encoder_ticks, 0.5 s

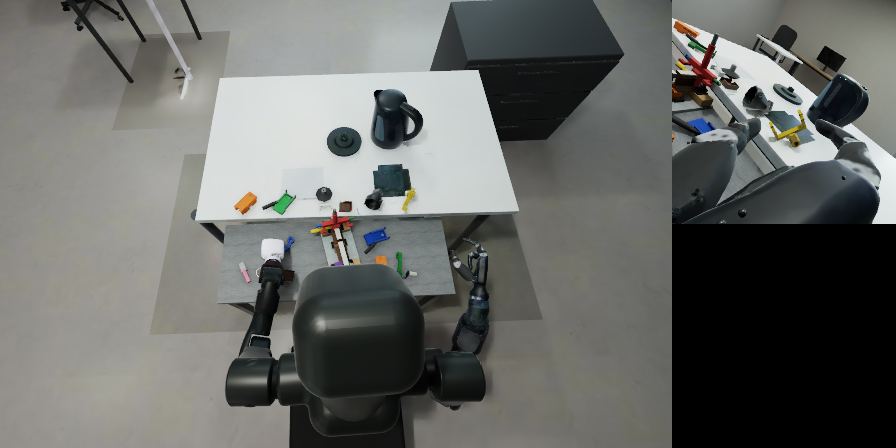R joints 9 -13 -33 -16 9 -10 14, 355 -360 156, 75 66 -2, 57 -64 51, 45, tips -1 95 168, -4 160 182, -10 98 117, -31 99 119, -48 100 120. L joints -13 16 -10 -11 94 3 -51, 418 262 -64, -2 24 -97, 99 -10 -4, 30, tips -7 110 158, -6 166 167, 8 110 110, 33 113 109, 41 114 111. Camera 40 24 1092, 40 1 -92, -2 -100 -2
2150,1895,1669,1865,2148,1938,2204,45,-1,95,168,-4,160,182,-10,98,117,-31,99,119,-48,100,120,1896,2227,1930,1922,3120,2083,1463,30,-7,110,158,-6,166,167,8,110,110,33,113,109,41,114,111

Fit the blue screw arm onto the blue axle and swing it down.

2150,1895,1669,1865,2148,1938,2204,50,-1,95,168,-4,159,182,-10,98,117,-31,99,119,-48,100,120,1885,2231,1938,1896,3109,2075,1422,0,-7,110,158,-6,165,167,8,110,110,33,113,109,41,114,111
